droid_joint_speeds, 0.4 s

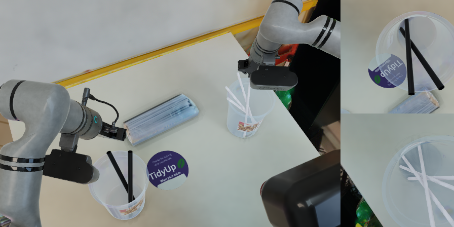R joints 70 85 -116 -61 -124 -93 64, 483 -223 174, 27 -15 -95, 45 89 -2, 5. L joints -52 -72 90 82 99 100 1, 409 183 258, 22 -34 -92, 64 76 -13, 20. Camera 7 233 973, 48 -22 -85, -41 -91 0

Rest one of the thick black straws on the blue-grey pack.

[0.07, -0.06, 0.05, 0.00, 0.05, -0.09, -0.02, 0.95, 0.00, 0.00, 0.00, 0.00, 0.00, 0.00, 0.00, 0.69]
